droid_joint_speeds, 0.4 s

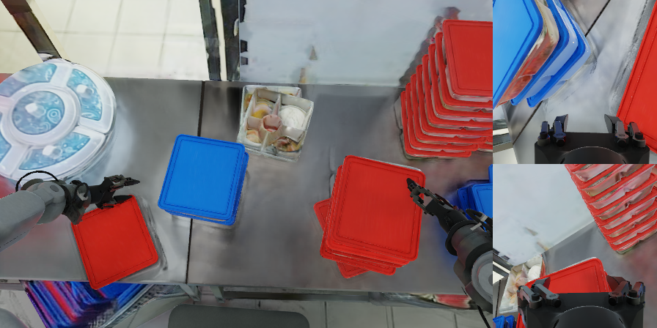R joints 12 -16 -40 118 140 -28 29, 498 -414 335, 77 16 -62, -20 -86 -47, 88. L joints -56 -40 142 -84 -2 -26 -14, 536 330 80, 43 -53 -73, -57 47 -67, 59. Camera 117 -35 1261, 41 3 -91, 7 -100 0

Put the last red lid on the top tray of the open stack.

[0.00, 0.00, 0.00, 0.00, 0.00, 0.00, 0.00, 0.01, -0.13, 0.96, -0.14, -0.43, -0.97, 0.40, -0.28, 0.35]
